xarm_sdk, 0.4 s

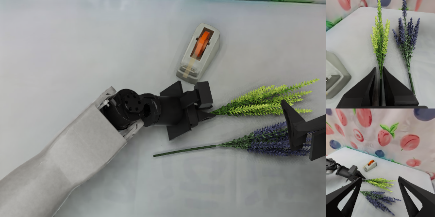R 404 -235 239, 87 28 -40, 31 -95 0, 89. L 457 -92 16, 11 -81 -57, -99 -13 -1, 18. Camera 156 20 1001, 30 -2 -95, -6 -100 0
right.set_servo_cartesian([403.8, -235.2, 239.1, 179.4, -66.4, 18.7])
right.set_gripper_position(842)
left.set_servo_cartesian([457.2, -92.0, 16.4, -179.1, -55.1, -83.5])
left.set_gripper_position(172)

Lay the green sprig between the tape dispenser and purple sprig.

right.set_servo_cartesian([403.8, -235.3, 239.1, 179.4, -66.4, 18.7])
left.set_servo_cartesian([456.7, -87.9, 80.3, -178.5, -65.4, -71.0])
left.set_gripper_position(425)
